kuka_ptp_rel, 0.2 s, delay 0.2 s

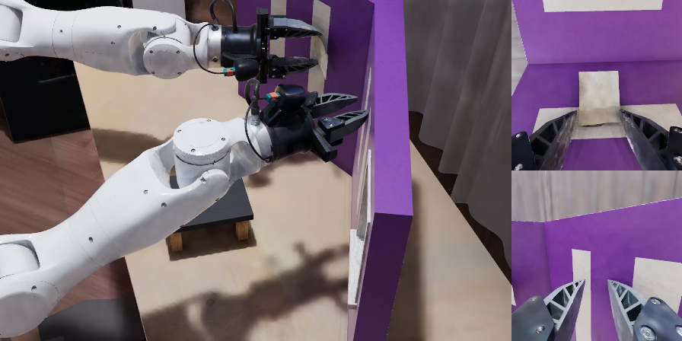R joints -73 -90 84 -97 2 23 3, 639 -125 288, 98 18 0, 18 -98 1, 30. L joints 56 -60 -47 -81 47 10 -2, 667 100 244, 94 -34 -2, -2 0 -100, 54. Camera 196 -908 1033, 24 67 -70, 94 -34 1

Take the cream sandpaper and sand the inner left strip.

R: GRIP(30.5)
L: PTP_REL {A1 -1.87, A2 0.97, A3 -0.91, A4 -2.96, A5 -0.81, A6 1.02, A7 -4.00}
L: GRIP(47.8)
